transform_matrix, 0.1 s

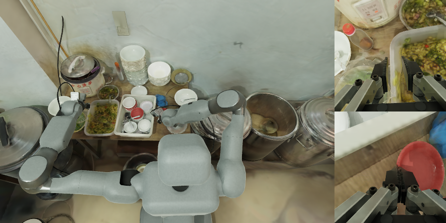R 513 91 43, 50 18 -85, 74 -59 31, 4. L 552 576 176, 60 16 -78, 2 -98 -19, 19. Camera -144 43 1189, 52 0 -85, -3 -100 -1
right matrix: 0.445 0.745 0.497 0.513 0.787 -0.590 0.180 0.091 0.428 0.311 -0.849 0.043; gripper: 0.004
left matrix: 0.800 0.017 0.600 0.552 -0.102 -0.981 0.164 0.576 0.591 -0.192 -0.783 0.176; gripper: 0.019

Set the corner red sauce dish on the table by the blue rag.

right matrix: 0.450 0.742 0.497 0.513 0.783 -0.596 0.180 0.091 0.429 0.308 -0.849 0.031; gripper: 0.000
left matrix: 0.788 -0.142 0.599 0.545 -0.265 -0.957 0.122 0.547 0.556 -0.255 -0.791 0.177; gripper: 0.020
